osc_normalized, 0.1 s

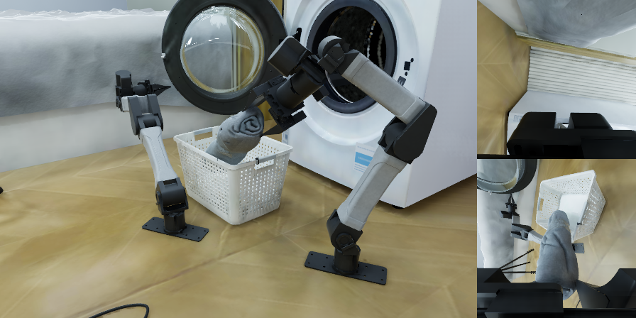R -16 -4 366, 37 68 -63, -11 -64 -76, 67. L 491 550 317, 89 -46 5, 3 17 98, 0. Camera -857 -304 629, 86 35 -37, 37 -93 -1

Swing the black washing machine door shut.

[0.000, 0.000, 0.000, 0.000, 0.000, 0.000, 0.21, 0.034, -0.022, 0.009, 0.003, -0.015, 0.000, 1.00]
